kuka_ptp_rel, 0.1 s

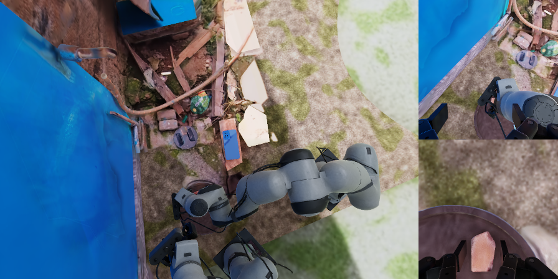R joints 47 48 12 -97 -18 156 14, 373 310 97, 10 18 -98, 82 -57 -2, 50. L joints 5 -64 7 -162 1 125 7, 343 363 502, 47 -2 -88, 2 -100 3, 88. Camera 415 130 1429, 10 -9 -99, -67 -74 0

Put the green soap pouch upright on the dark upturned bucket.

R: GRIP(51.9)
